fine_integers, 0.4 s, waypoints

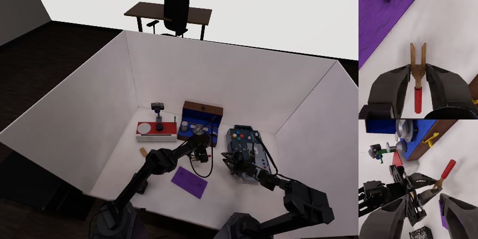R 346 -218 172, 58 66 -47, -34 -33 -88, 41. L 380 -79 58, -5 10 -99, 95 32 -2, 23. Camera -66 26 987, 63 3 -78, 9 -100 3
34552,-21844,17216,-19377,7717,-4188,4135,37975,-7876,5751,-17784,-24668,-717,2317

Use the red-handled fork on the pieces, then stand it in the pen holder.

33015,-17916,16427,-17302,9642,-4141,4186,38561,-6916,10608,-20410,-22776,-31,0
